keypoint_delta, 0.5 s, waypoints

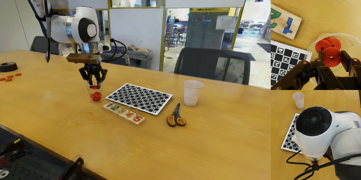R -201 326 709, 0 100 0, -97 0 23, 37. Camera 407, 0 44 90, 100 0 0

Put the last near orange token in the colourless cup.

R499500498464501507536501490
